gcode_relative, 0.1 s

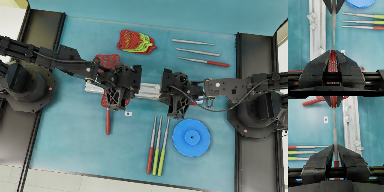R -19 -79 153, 2 60 -80, 100 -3 1, 8. L -18 28 159, 0 -53 -85, -100 -1 0, 8. Camera -239 -27 897, 29 2 -96, 11 -99 1

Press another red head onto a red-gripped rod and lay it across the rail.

T1 G91 G1 X-0.1 Y1.2 Z-0.7 A0.0 B0.0 C0.0 S0.0
T2 G91 G1 X-0.1 Y-1.5 Z0.3 A0.2 B0.0 C0.1 S0.0
